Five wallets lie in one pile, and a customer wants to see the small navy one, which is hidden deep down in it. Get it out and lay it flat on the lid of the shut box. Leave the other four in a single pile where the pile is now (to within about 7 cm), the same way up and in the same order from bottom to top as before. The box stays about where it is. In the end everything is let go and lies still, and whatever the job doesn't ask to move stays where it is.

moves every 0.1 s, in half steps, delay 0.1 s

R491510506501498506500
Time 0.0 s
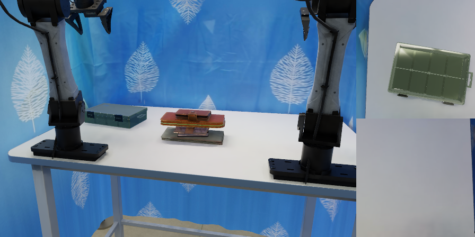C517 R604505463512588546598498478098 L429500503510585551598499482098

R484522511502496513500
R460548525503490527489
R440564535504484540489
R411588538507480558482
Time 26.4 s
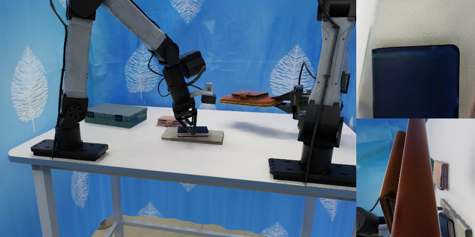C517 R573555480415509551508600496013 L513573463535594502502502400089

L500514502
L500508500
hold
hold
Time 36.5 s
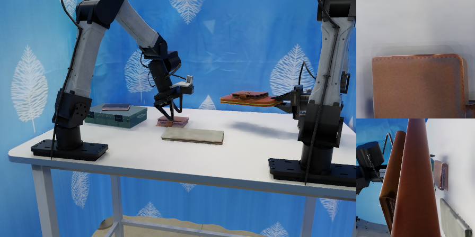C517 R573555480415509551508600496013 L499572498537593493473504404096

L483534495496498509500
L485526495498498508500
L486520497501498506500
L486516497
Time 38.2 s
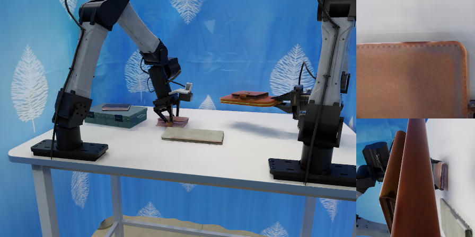C517 R573555480415509551508600496013 L497578497532594491474500403071

L500498500500500500478
L500498500500500500478
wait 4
L502492502500500498490
L504484503503500496490
L507460507510500492490
L510440512514500489490
L526414491518500483490
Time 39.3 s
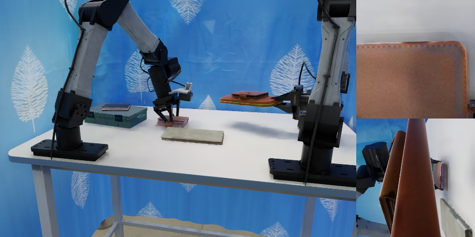C517 R573555480415509551508600496013 L497577497533594492474501403071

L541400467520500480490
L564420415512498482490
L578444381503496484490
L580466361494492489490
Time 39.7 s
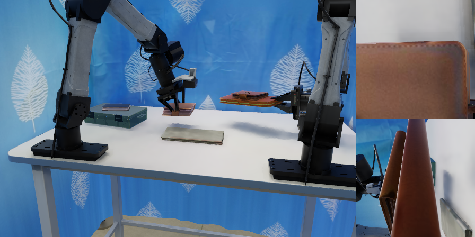C517 R573555480415509551508600496013 L505564488541591500472513405071

L576472364491486492490
L558488393492484498490
L542506419491482502490
L518528459493484507490
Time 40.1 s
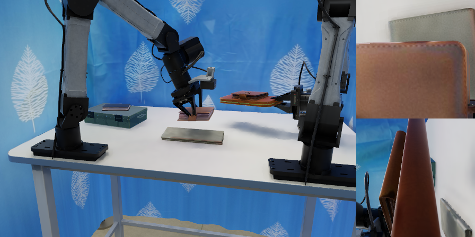C517 R573555480415509551508600496013 L517562465543590496471509405071

L503544486493486513490
L496548501493490513490
L493546503495494513490
L498530502497496507490
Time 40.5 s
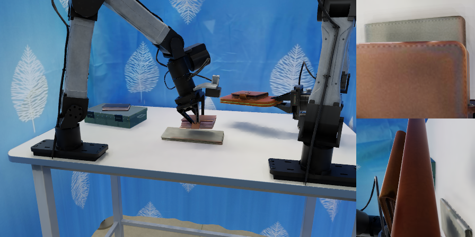C517 R573555480415509551508600496013 L518567461538592494476504403071

L500524502499498506490
L502516502
L502510502
L504506503
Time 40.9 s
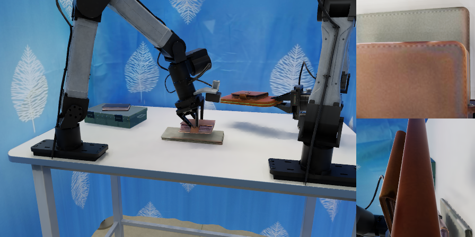C517 R573555480415509551508600496013 L517570461535593494476502403071

L504506503
L504506503
L504506503
L504504503
L504502501
hold
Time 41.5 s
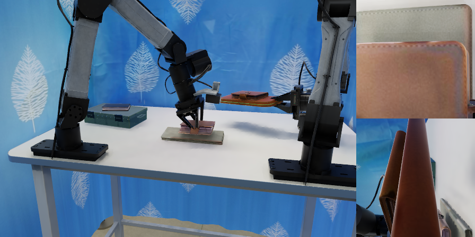C517 R573555480415509551508600496013 L517571461535594494477502403071

hold
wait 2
L500504500
L498510500498500502490
L494514497
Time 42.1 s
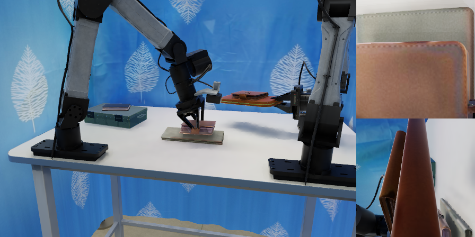C517 R573555480415509551508600496013 L518571462535593494477503403071

L494516497497500506490
L494512497497500504528
L494510497497500504528
L494504497498500502519
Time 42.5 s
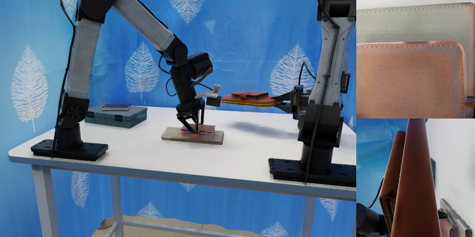C517 R573555480415509551508600496013 L517573461533594493477501403087

L496504497
L496504497
L496504497
L496496499
L498490500500500498500
L502470500503500493500
L504452503505500487500
L505412505510500478500
L504380509514500468500
